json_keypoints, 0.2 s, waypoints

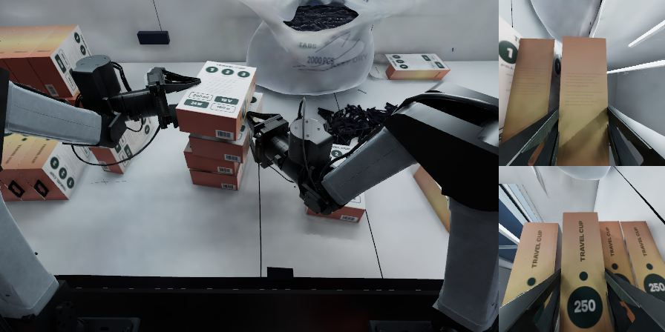R 406 4 140, 82 57 -5, -3 -3 -100, 56. L 425 124 211, 34 -94 -3, 6 -1 100, 57. Camera -81 0 550, 66 2 -75, 1 -100 -1
{"right": {"points": [307.8, -64.3, 145.2, 407.3, 5.7, 177.4, 404.7, 3.2, 101.9]}, "left": {"points": [383.5, 236.6, 213.9, 426.9, 123.6, 248.9, 422.1, 124.1, 172.3]}}

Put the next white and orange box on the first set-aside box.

{"right": {"points": [307.1, -67.8, 158.4, 405.2, 1.9, 193.2, 404.7, 1.3, 121.2]}, "left": {"points": [390.9, 241.9, 242.5, 435.3, 130.3, 279.0, 435.2, 130.4, 206.0]}}
